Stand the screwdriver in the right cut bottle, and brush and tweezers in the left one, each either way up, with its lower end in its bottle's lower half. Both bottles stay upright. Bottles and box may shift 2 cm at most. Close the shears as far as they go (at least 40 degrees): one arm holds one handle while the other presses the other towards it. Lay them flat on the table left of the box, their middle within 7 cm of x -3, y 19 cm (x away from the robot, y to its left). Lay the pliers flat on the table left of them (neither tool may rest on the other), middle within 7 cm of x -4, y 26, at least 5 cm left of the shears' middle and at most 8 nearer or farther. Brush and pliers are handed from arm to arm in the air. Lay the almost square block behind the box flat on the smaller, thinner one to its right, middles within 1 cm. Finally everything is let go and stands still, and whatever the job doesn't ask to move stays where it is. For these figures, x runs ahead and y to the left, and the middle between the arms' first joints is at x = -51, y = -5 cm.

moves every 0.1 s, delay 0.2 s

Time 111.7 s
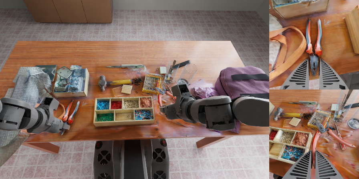C559 R541669324477588542596512526009e628564248 L420688303502598518599500485034e389538244

R499496505
R499496504
R499496504
R498497504
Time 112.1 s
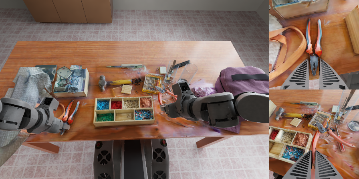C559 R541668325477588541595512528009e628563248 L420688303502598518599500485034e389538244

R499498503
R499499502
hold
hold
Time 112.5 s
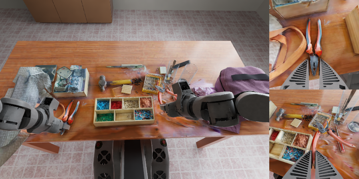C559 R541667326477588542595512528009e628563248 L420688303502598518599500485034e389538244

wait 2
R498499502e500500500
R494497507502498502491e499500501
R488496510503496503491e499499503
R482493516505494504491e497498506
R475488522507491505491e495496510
R470485524508488505491e494496512
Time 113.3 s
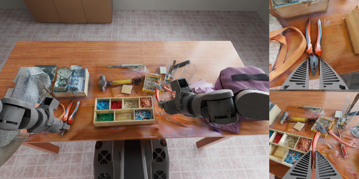C559 R535664331471584545593514534009e627562250 L420688303502598518599500485034e389538244

R465482524509486505491e493496513
R460479522509483506491e492495515
R456477518509480506491e491494516
R456476513510479505491e490493517
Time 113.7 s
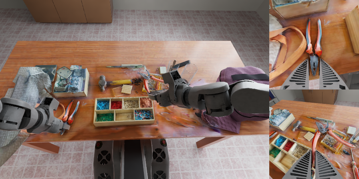C559 R520657339454576547582517554009e624560254 L420688303502598518599500485034e389538244

R456477505510477504491e489493517
R459481496508475502491e488493517
R464486488506473500491e486493518
R468489482506472499491e486492518
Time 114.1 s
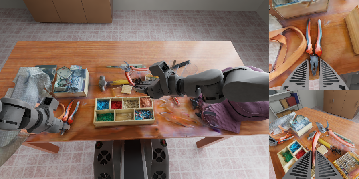C559 R502648340435567537558512580009e620558261 L420688303502598518599500485034e389538244

R475494476505472497491e485492517
R484499471503472495491e485492516
R495504469502473493491e485492515
R502505470502474492491e485492514
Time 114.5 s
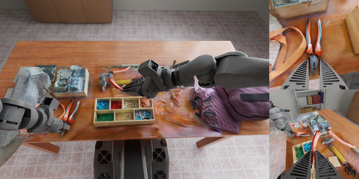C559 R492646329427568512521505598009e614555267 L420688303502598518599500485034e389538244

R510508471501475490491e485493513
R518510473499477489491e485493512
R522508477499480489491e486494511
R525508481499482489491e488494509
